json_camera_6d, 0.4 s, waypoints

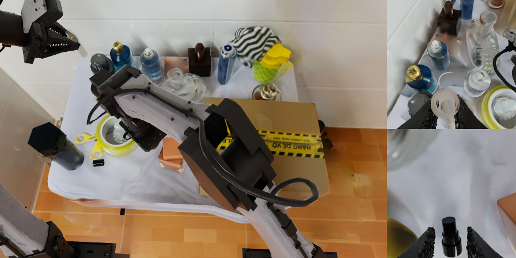R -111 33 709, 8 42 91, 71 61 -34, 30. L -258 -184 581, 72 0 69, 32 88 -34, 17. Camera 678, -1 -43 -90
{"right": {"position": [-0.111, 0.033, 0.709], "rotation": [0.695, -0.675, 0.249, 0.715, 0.610, -0.342], "gripper": 0.030}, "left": {"position": [-0.258, -0.184, 0.581], "rotation": [0.608, -0.470, -0.640, 0.325, 0.883, -0.340], "gripper": 0.017}}

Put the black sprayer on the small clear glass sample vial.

{"right": {"position": [-0.108, 0.035, 0.721], "rotation": [0.701, -0.671, 0.242, 0.710, 0.622, -0.331], "gripper": 0.030}, "left": {"position": [-0.258, -0.184, 0.581], "rotation": [0.608, -0.470, -0.640, 0.325, 0.883, -0.340], "gripper": 0.003}}
